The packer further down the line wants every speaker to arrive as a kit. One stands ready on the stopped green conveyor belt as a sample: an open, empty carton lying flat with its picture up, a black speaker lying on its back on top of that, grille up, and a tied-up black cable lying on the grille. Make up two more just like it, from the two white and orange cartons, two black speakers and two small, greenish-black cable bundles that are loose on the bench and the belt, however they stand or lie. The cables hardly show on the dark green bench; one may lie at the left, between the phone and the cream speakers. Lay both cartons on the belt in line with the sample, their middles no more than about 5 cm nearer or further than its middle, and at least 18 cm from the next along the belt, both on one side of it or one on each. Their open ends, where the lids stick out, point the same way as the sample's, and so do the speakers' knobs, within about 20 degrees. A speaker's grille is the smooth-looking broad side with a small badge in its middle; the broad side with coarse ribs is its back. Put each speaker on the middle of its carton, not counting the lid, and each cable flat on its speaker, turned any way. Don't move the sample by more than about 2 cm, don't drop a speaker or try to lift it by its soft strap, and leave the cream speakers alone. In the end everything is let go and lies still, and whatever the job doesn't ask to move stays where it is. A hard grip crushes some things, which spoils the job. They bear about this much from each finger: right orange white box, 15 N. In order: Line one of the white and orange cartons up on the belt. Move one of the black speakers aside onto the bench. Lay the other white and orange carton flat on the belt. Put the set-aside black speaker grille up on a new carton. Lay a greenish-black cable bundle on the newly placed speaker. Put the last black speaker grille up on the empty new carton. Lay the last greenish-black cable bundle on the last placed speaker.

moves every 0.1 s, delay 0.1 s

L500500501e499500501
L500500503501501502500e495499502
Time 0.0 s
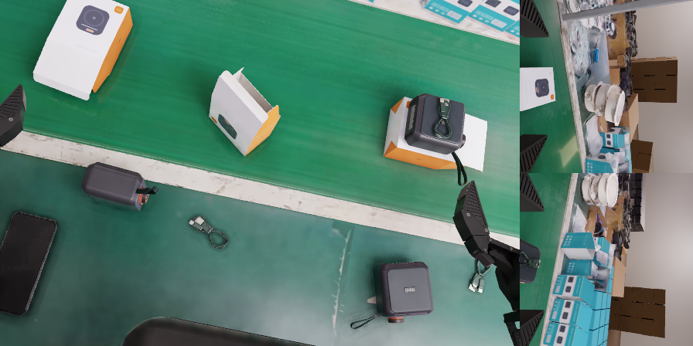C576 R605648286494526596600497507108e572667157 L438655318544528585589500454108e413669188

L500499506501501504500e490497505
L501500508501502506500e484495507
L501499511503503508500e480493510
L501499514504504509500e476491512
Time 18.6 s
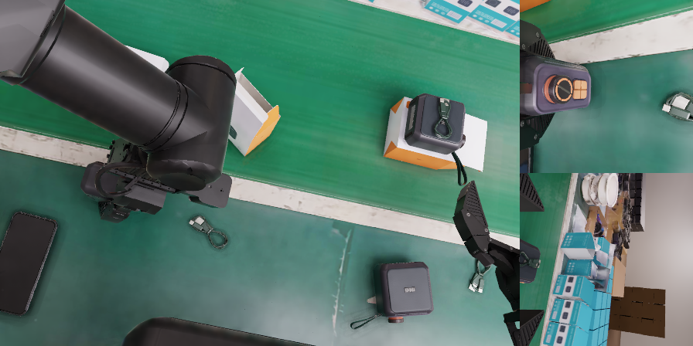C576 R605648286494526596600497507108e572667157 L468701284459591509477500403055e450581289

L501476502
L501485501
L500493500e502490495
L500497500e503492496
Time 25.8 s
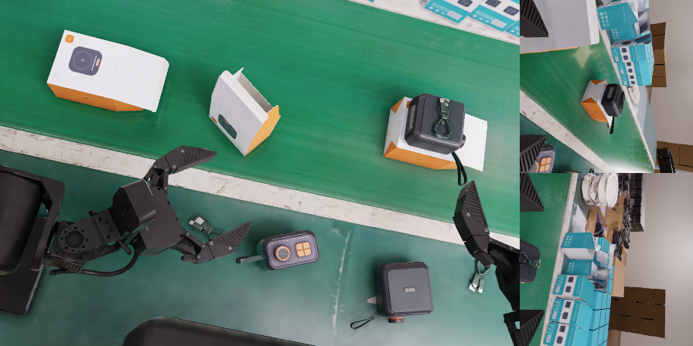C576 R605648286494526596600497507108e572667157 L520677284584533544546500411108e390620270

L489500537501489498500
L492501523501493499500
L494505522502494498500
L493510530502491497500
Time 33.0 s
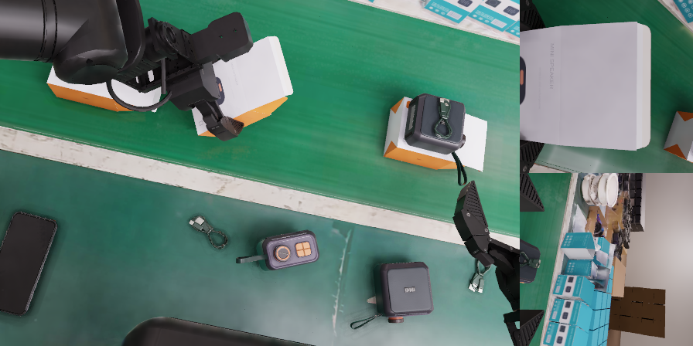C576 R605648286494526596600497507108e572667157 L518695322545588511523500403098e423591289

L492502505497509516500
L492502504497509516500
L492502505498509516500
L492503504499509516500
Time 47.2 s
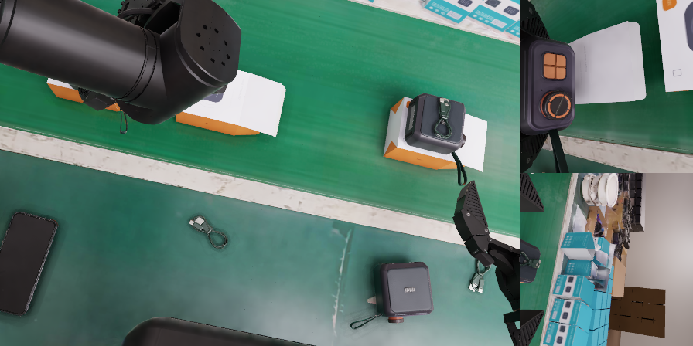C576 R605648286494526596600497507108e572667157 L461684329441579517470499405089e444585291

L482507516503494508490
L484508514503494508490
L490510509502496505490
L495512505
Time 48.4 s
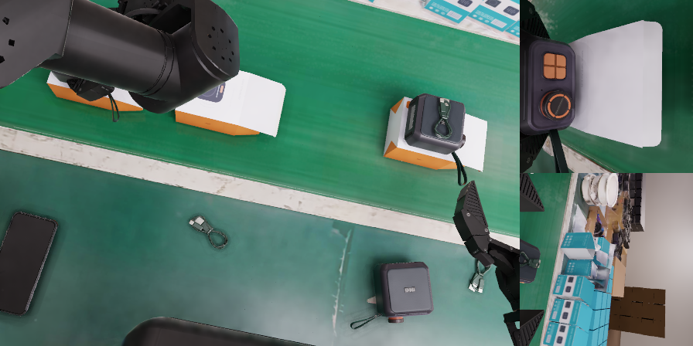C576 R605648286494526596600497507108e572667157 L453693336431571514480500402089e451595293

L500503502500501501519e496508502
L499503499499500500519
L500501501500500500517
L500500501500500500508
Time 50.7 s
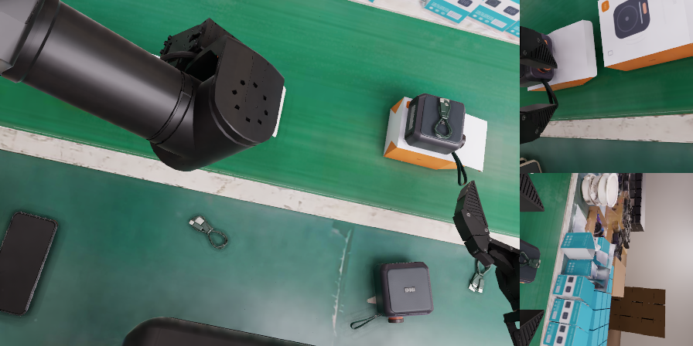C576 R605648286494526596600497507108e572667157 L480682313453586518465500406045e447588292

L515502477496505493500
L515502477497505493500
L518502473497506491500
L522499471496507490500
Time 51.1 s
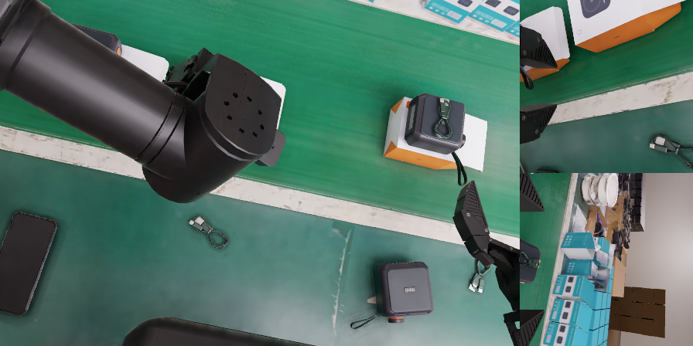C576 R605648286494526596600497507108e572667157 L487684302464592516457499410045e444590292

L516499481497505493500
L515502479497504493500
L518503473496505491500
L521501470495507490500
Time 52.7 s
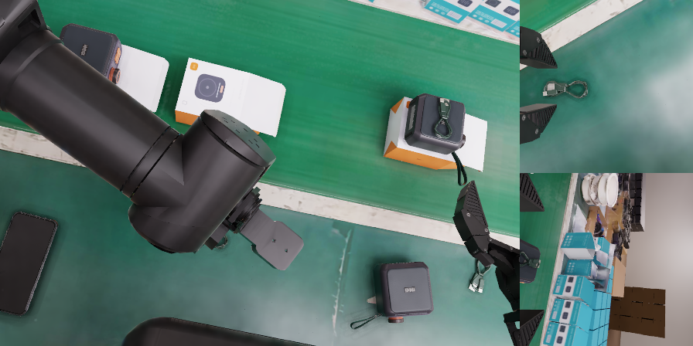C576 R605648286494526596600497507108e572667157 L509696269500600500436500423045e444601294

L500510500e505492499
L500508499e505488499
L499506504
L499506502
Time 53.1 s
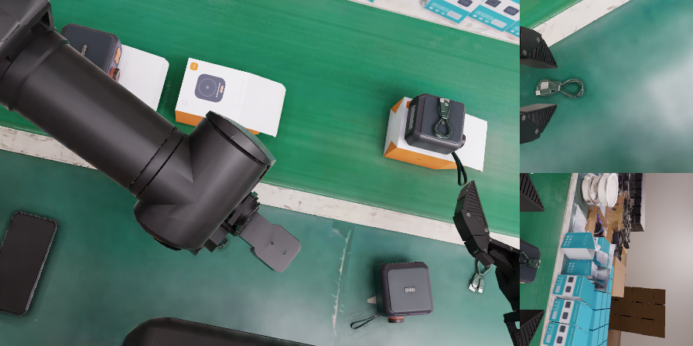C576 R605648286494526596600497507108e572667157 L509700268500600500436500423045e445600294

L500506501
L500506500
L500504500e502494499
Le502493499
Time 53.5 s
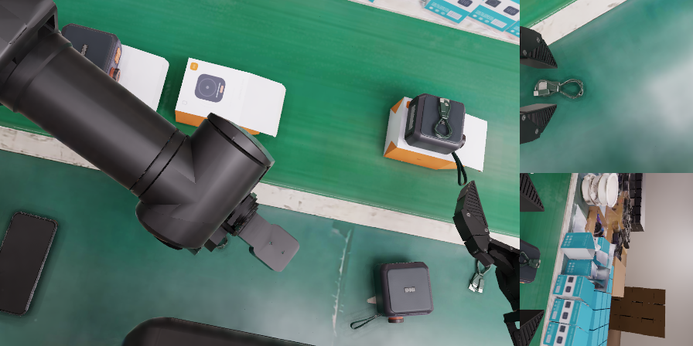C576 R605648286494526596600497507108e572667157 L509702268500600499436500423045e445601294

L500499503
hold
hold
hold
hold
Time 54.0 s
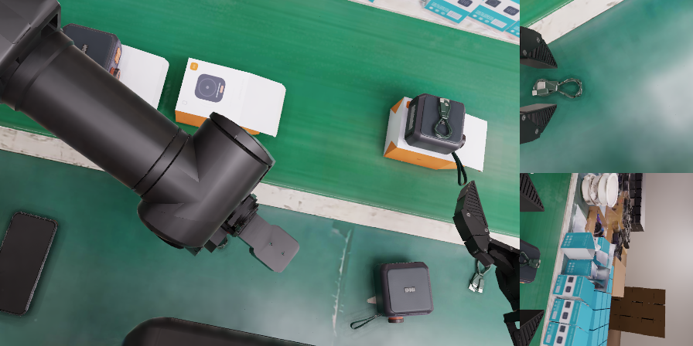C576 R605648286494526596600497507108e572667157 L509702268500600500436500423045e446599294

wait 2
L500500500
L500500499500501500500
L501505497
L500510495500502500500
L499515496
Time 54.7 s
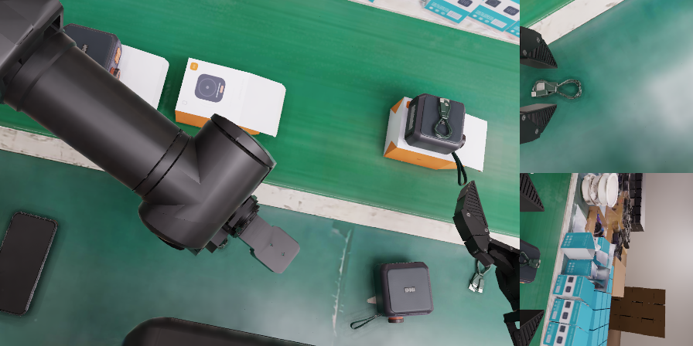C576 R605648286494526596600497507108e572667157 L509703268500600500436500423045e447600294

L499516498
L499514498e503503500
L499511499e503502500
L499507500
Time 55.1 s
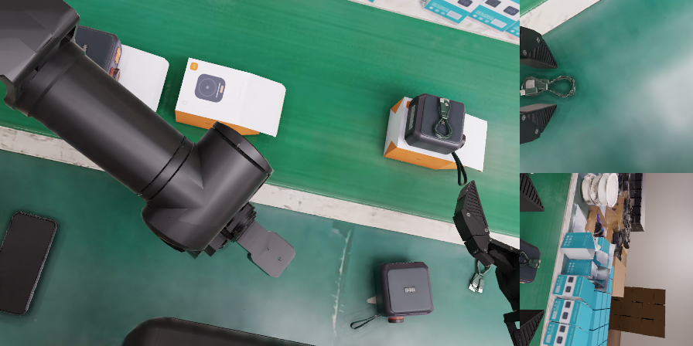C576 R605648286494526596600497507108e572667157 L509709267500600500435500424045e448602294

L500505500
L500503499499500500494
L500502499499500500494
L499501499500500500488
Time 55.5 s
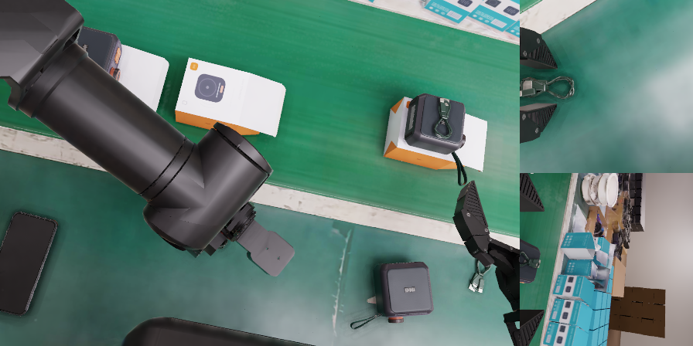C576 R605648286494526596600497507108e572667157 L509710267500600500435500424043e448603294

L499501499500500500488
L499501499499500500488
L499501499499500500488
L499501500500500500488
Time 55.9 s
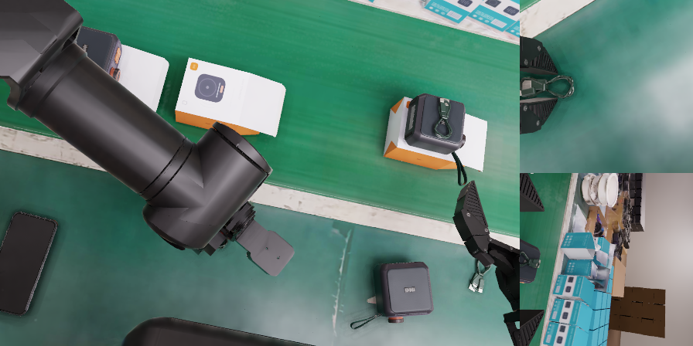C576 R605648286494526596600497507108e572667157 L509710267500600500435500424029e448603294

L500500500500500500488
L500500500500500500494
L500500500500500500494
L500495500500500500494
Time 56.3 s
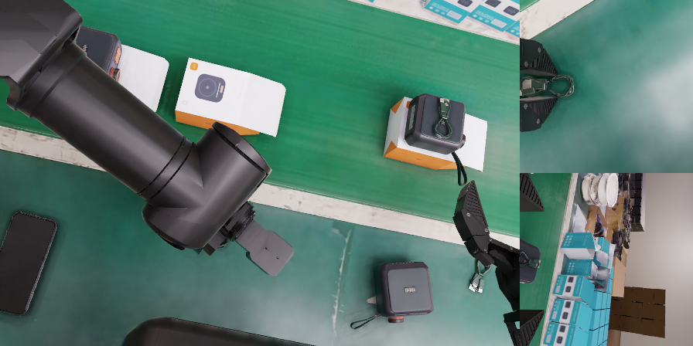C576 R605648286494526596600497507108e572667157 L509710267500600500435500424027e448603294

L500489500500500500504
L501478500
L501470501
L503476502
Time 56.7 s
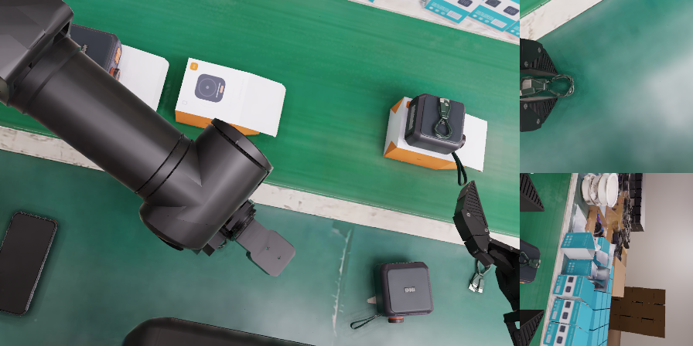C576 R605648286494526596600497507108e572667157 L509705267500600499435499424027e447600294

L503484502
L500492500
L501496500
hold
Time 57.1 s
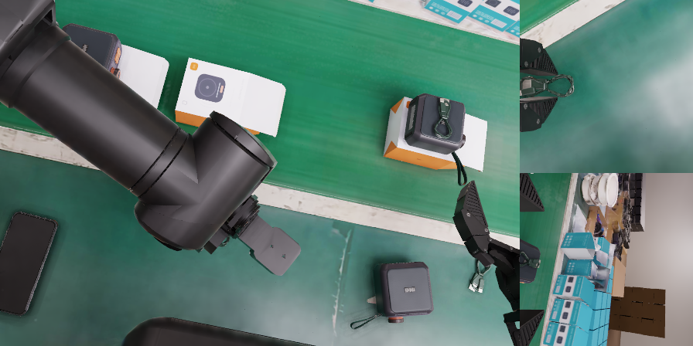C576 R605648286494526596600497507108e572667157 L509699267500600500435500424027e446596293

hold
hold
L500487500
L500475501
L494465513501502499500
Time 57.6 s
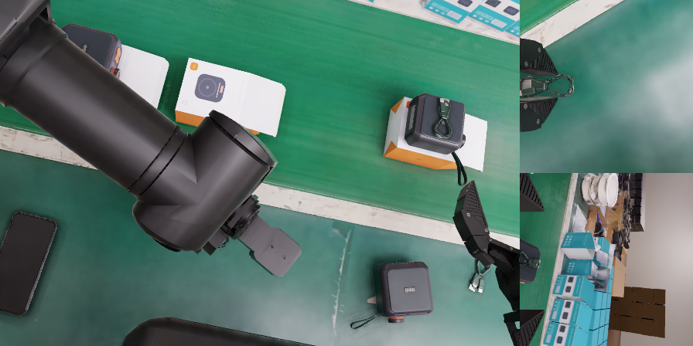C576 R605648286494526596600497507108e572667157 L509696267500600499435499424027e444593293

L487462522501505500500
L481474529501505500500e466465487
L478488529501505500500
L474494529501505501500
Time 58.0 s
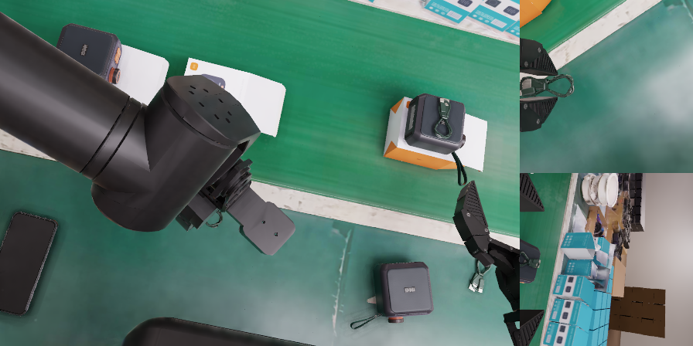C576 R605648286494526596600497507108e572667157 L504684276501600500430500429027e434582289

L483497518500503501500
L484497518500503501500
L481495525500505500500
L477494531500504500500
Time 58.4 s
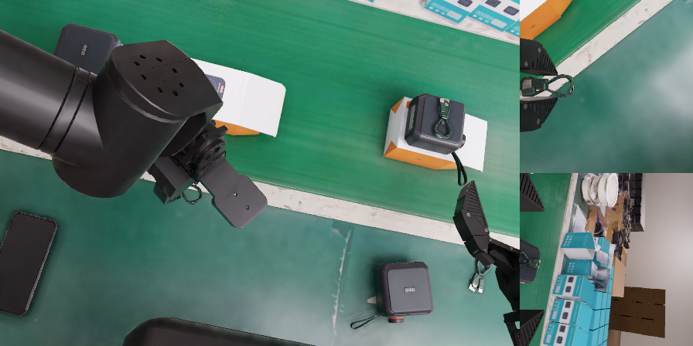C576 R605648286494526596600497507108e572667157 L497682284500600500425500434027e425578286

L484497520
L484496519500502500500
L481494524500505500500
L477494531500505500500
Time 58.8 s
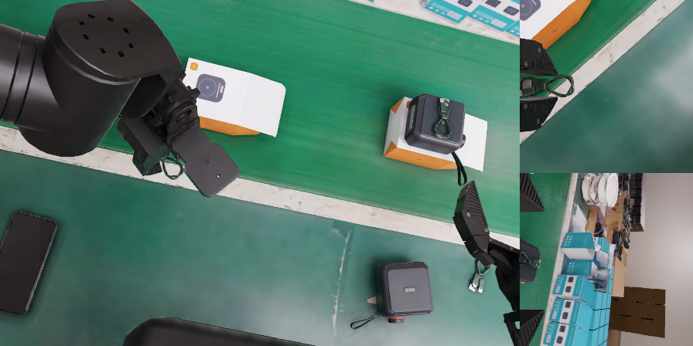C576 R605648286494526596600497507108e572667157 L489680294500600500421500439027e416577282

L485497520
L484496520500502500500
L481494525500505500500
L477494531500504500500
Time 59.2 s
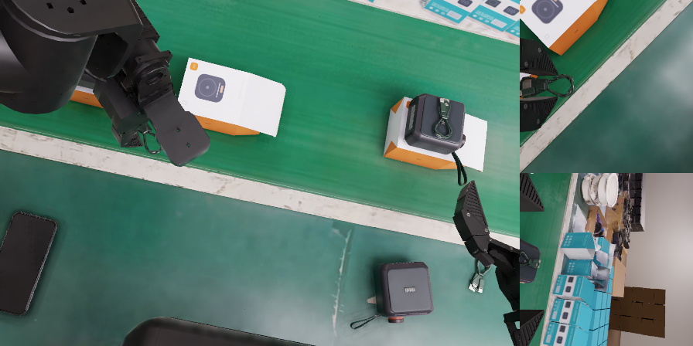C576 R605648286494526596600497507108e572667157 L482678303500600500416500445027e410578280

L485496520
L485496520500503500500
L481495525500506500500
L476495531500504500500
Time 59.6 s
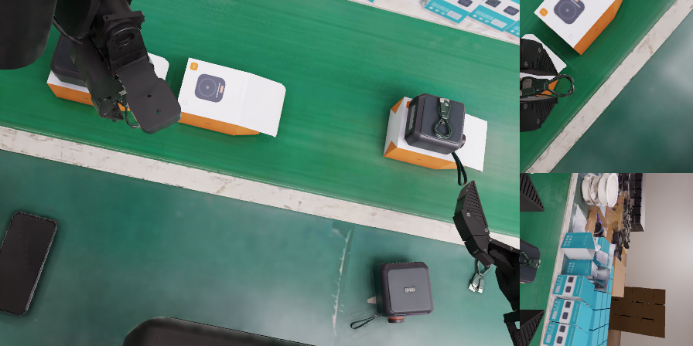C576 R605648286494526596600497507108e572667157 L477676310500600500413500450027e406580278

L484497520e499500499
L484497520500503501500e501499500
L481494526500506501500
L477494531500505500500
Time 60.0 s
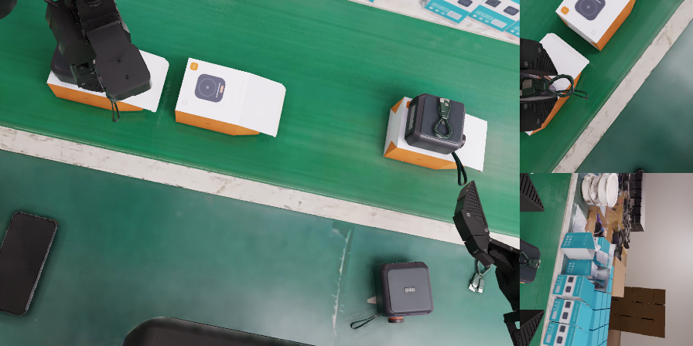C576 R605648286494526596600497507108e572667157 L468674321500600500410500457027e405581278

L484497520
L487502518501502500500
L487505518500503500500
L487506518500503500500
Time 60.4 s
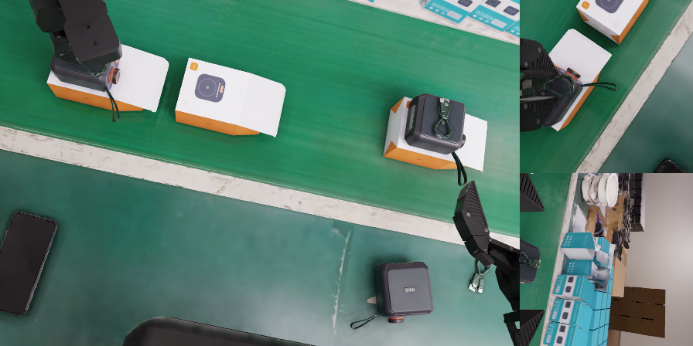C576 R605648286494526596600497507108e572667157 L462673330500600500407500462027e406583279

L491504513
L495507507
L498509504
L498510502
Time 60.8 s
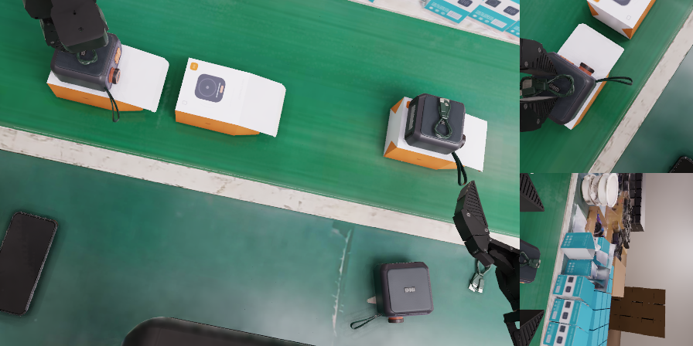C576 R605648286494526596600497507108e572667157 L458676335500600500407500464027e407586281

L498508501
L499507500
L499507500
L499508500
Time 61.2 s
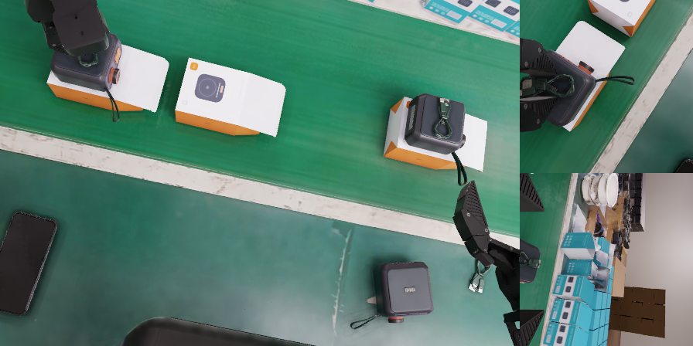C576 R605648286494526596600497507108e572667157 L458679335501600500407501464027e408587282

L499507500
L499506500
L499504501500501500519
L498502501500501501519
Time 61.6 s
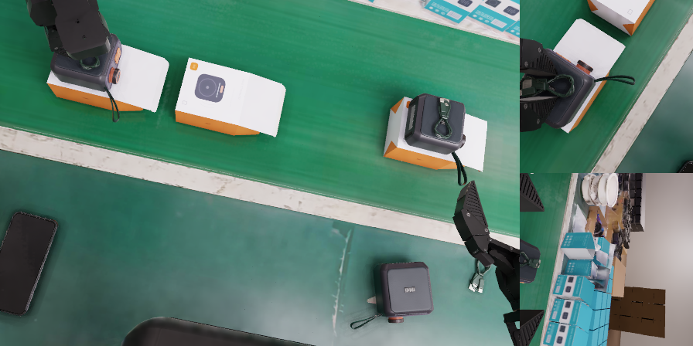C576 R605648286494526596600497507108e572667157 L458681335501600500406501465029e408588282

L499501500500500501515
L499501500500500500506
hold
hold
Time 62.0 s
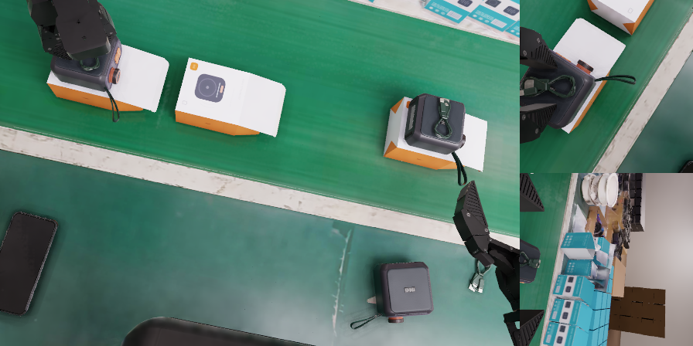C576 R605648286494526596600497507108e572667157 L458681335500600500406500465045e408588282

hold
hold
L500492500
L500483500
L500470501500500500540
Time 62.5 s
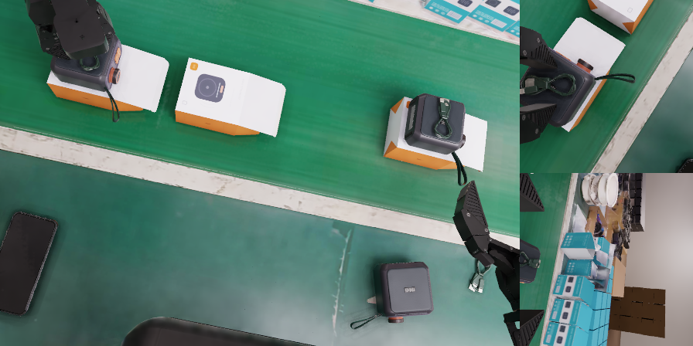C576 R605648286494526596600497507108e572667157 L458680335500600500406500465045e408587282

L501461501500500500540
L502462503501500500540
L502467502501500499535
L501478501501500500524
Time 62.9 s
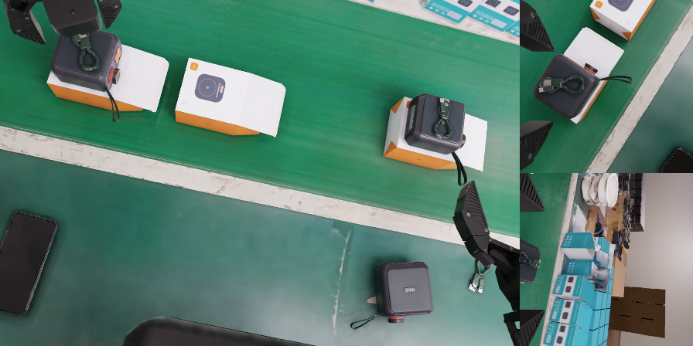C576 R605648286494526596600497507108e572667157 L458666335500600499406499465089e407583280

L500485502501500500514
L501492500500500500505
L501496501
L501498501
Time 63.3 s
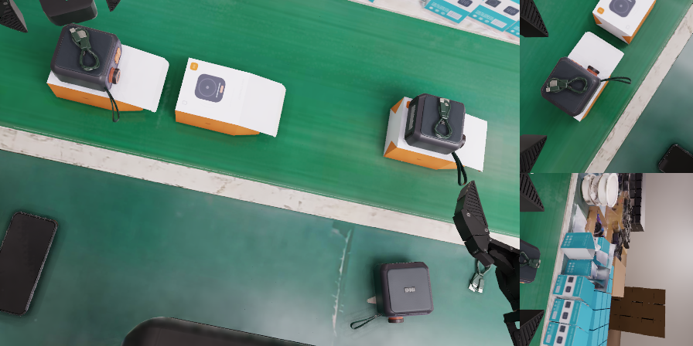C576 R605648286494526596600497507108e572667157 L458662335500600499406500465109e407581279

L501498500
L501499499
L501499500
L501499500
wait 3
R500500501e501500500
R499501503499499498500e505499501
R498502506499498496500e510499502
R497502510498498494500e514498503
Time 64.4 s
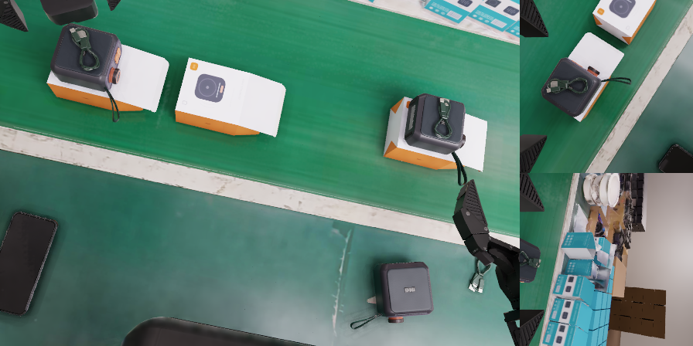C576 R605648287494527596600495507108e574667157 L458661335500600500406500465109e407581279

R495503513498497492500e520497504
R494503516497496489500e524496505
R493505518497495487500e528494507
R491504520497494485500e531492508
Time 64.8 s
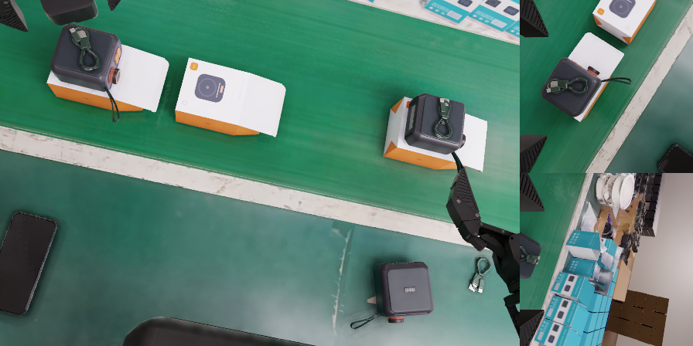C576 R604649292494531595598482512108e582665159 L458661335500600500406500465109e407581279

R489505521496494484500e534490510
R487505522497493481500e536487512
R485506522497492479500e537484513
R482508522496491478500e538481516
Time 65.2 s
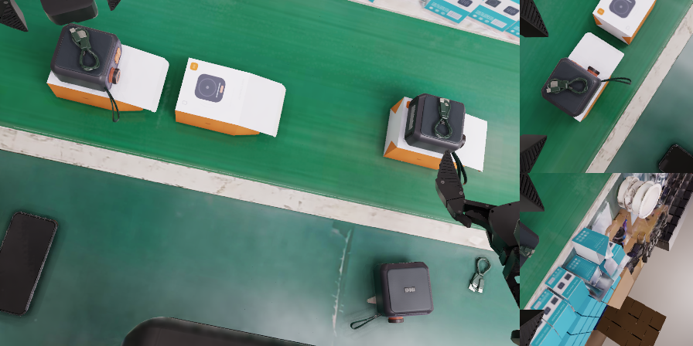C576 R601651301496536593588458521108e596660163 L458661335500600500406500465109e407581279

R480508521497491476500e539478518
R479509520498490474500e538475518
R475510518498488473500e537471520
R474511515499487471500e536467521
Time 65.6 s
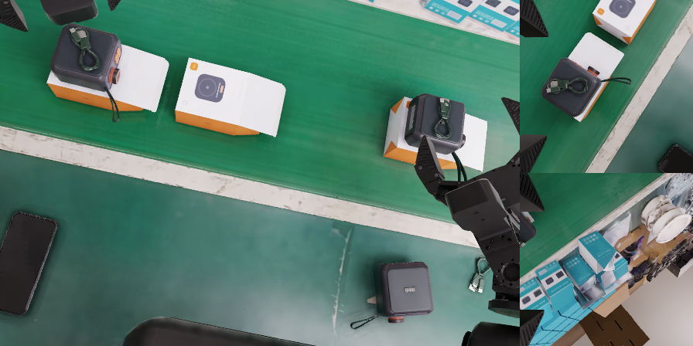C576 R594653309499541591564430532108e611651170 L458661335500600500406500465109e407581279

R473512511500486470500e534464522
R472515506500485470500e531461523
R471517502501484469500e528458525
R471520498501483468500e525456527
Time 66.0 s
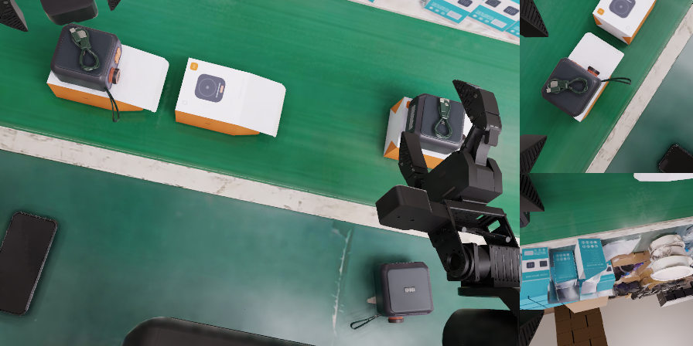C576 R584657314499539592520410539108e624636179 L458661335500600500406500465109e407581279

R472523492500482468500e521454527
R474524486500480469500e517451526
R477526480501479470500e512449525
R481530474500478470500e508449525
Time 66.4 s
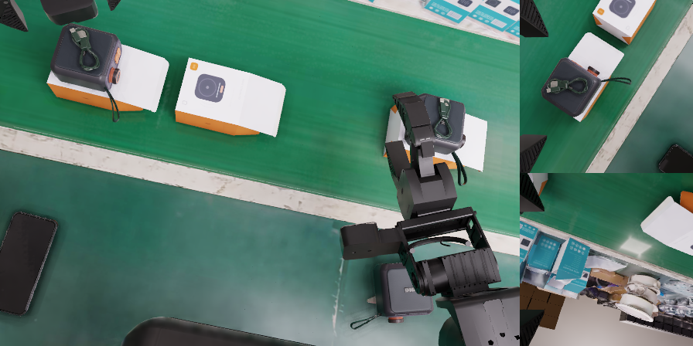C576 R572664310491538592468411534108e632617190 L458661335500600500406500465109e407581279

R488531469499478470500e503448524
R491531464499477471500e499448524
R496533457497477472500e495450523
R503533453496478474500e491450521
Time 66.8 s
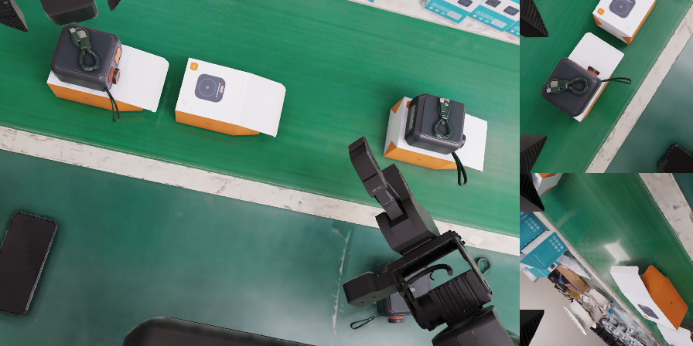C576 R566674297479543588426434514108e633596199 L458661335500600500406500465109e407581279

R509529451495478475500e487452520
R515527448494479477500e484453518
R520523447493479478500e481456516
R525520447492481479500e479459515
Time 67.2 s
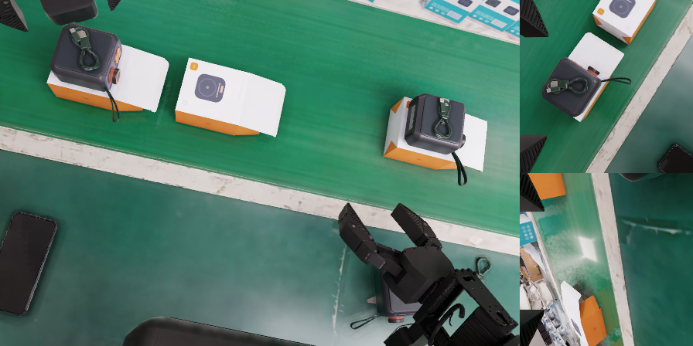C576 R569685277469557576408463489108e628577207 L458661335500600500406500465109e407581279

R528514449492482481500e478462513
R529510450492484483500e477466511
R530506453492486484500e477470510
R529503456492487486500e478473509
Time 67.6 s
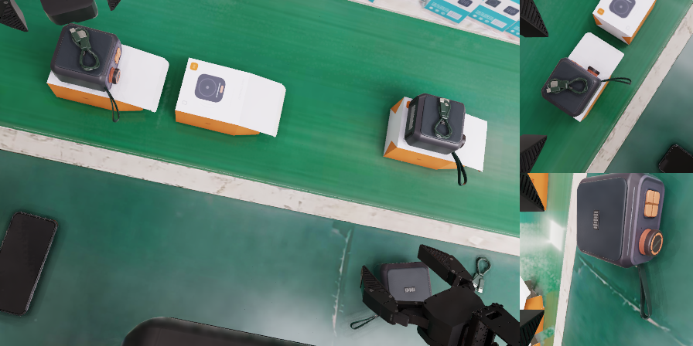C576 R579690256467573561407485467108e619562212 L458661335500600500406500465109e407581279

R527500460493489487500e479477507
R525498465493491489500e481481506
R522497471494493491500e483484505
R518497477495494493500e487488503
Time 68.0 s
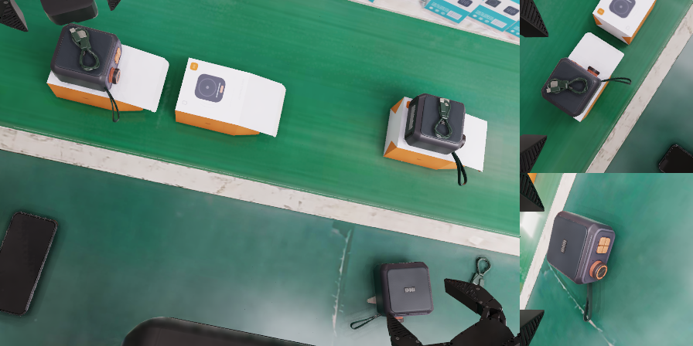C576 R588690241472583548411497454108e611553215 L458661335500600500406500465109e407581279

R513497483497496495500e490492502
R508498490498498497500e494495501
R505499496e497498501
R502500499
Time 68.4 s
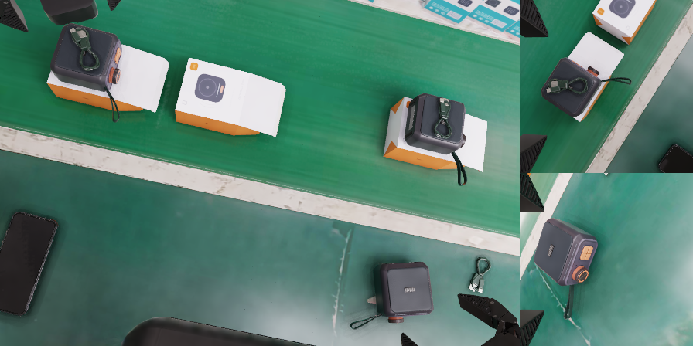C576 R593689235474586543414500449108e607550216 L458661335500600500406500465109e407581279

hold
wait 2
R500500500500503500500
R500500500500506500500
R499500500500511500500
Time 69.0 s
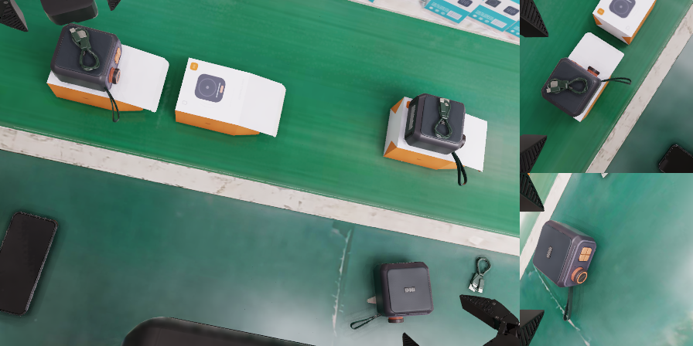C576 R593689235476587544412500452108e607550216 L458661335500600500406500465109e407581279

R498499500500516500500
R497499499500518501500
R497500499500519501500
R497502501500518500500
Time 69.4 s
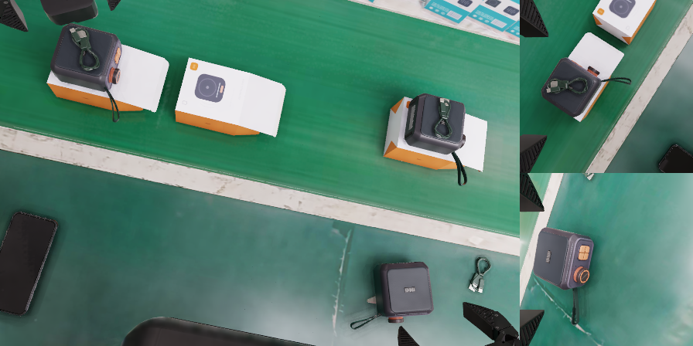C576 R593689235487587548404500473108e608550215 L458661335500600500406500465109e407581279

R496504502501517501500
R496516509501512501500
R497527515500507501500e526531504
R495524515500503501500e521528506
